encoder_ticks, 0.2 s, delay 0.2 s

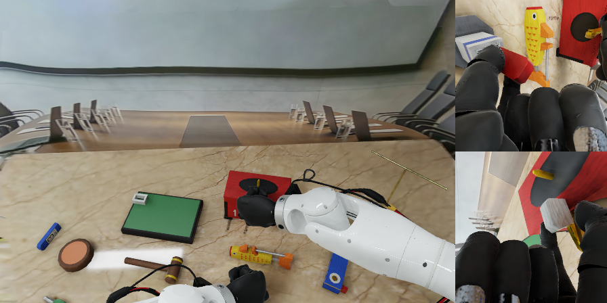R joints -48 -49 20 -92 -127 -19 -10, 519 -65 129, 59 -15 -79, -23 -97 1, 33, tips 4 -125 190, 8 -168 190, -3 -130 114, 11 -124 105, 25 -126 96. L joints 69 -49 -18 -119 111 -20 -24, 309 -2 83, 36 21 -91, 43 -90 -4, 8, tips -6 146 197, -9 153 183, -25 138 99, -4 131 97, 12 130 94. Camera 33 23 810, 70 -2 -71, -5 -100 -2
1506,1491,2274,1002,604,1831,1936,33,4,-125,190,8,-168,190,-3,-130,114,11,-124,105,25,-126,96,2834,1486,1847,694,3316,1824,1770,8,-6,146,197,-9,153,183,-25,138,99,-4,131,97,12,130,94

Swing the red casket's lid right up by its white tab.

1506,1489,2274,1002,603,1833,1937,36,4,-125,190,8,-167,190,-3,-130,114,11,-124,105,25,-126,96,2837,1486,1850,701,3319,1829,1776,0,-6,146,197,-10,154,183,-25,138,99,-4,131,97,12,130,94
